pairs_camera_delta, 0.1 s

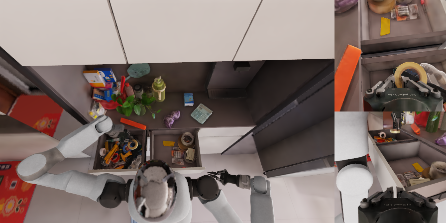R 268 405 1009, -84 -2 55, 31 -84 45, 7. L -247 210 1121, 43 45 78, -8 88 -47, 16. Camera 1327, 0 -48 -88

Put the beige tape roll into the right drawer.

R: position x=+0 y=+0 z=+0 grip=-1 | L: position x=+63 y=+10 z=-6 rotation rx=-0.4 ry=+0.5 rz=+1.4 grip=-16
